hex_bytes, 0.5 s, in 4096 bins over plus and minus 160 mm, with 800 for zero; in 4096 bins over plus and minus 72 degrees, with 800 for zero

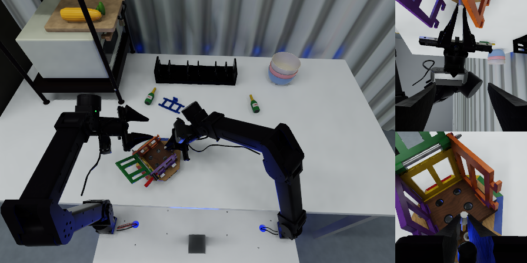R -105 757 439, -76 64 -11, -19 -7 98, 9. L -157 612 426, 86 44 27, -30 1 95, 69. Camera 853, 1 83 56, 100 -1 0

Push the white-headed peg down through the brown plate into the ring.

82E80D7CC7FB806802FFF80080080080080080034E
